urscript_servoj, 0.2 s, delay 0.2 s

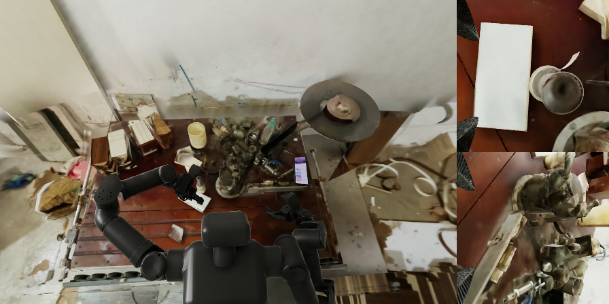R joints 32 -19 -28 -158 -3 64 53, 328 -250 111, 64 46 -61, 58 -82 -1, 95. L joints 80 129 69 -110 145 52 54, 372 168 52, 8 -5 -100, -46 -89 0, 94. Camera -121 -8 1339, 52 -2 -85, -4 -100 0
servoj([0.5586, -0.3351, -0.4918, -2.7571, -0.0573, 1.1142, 0.9320]) # right
rq_move(0) # right
servoj([1.3943, 2.2478, 1.2092, -1.9169, 2.5274, 0.9076, 0.9467]) # left
rq_move(2) # left

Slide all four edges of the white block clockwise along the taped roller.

servoj([1.3596, 2.2877, 1.2411, -1.8817, 2.1785, 1.1545, 0.5900]) # left
rq_move(0) # left
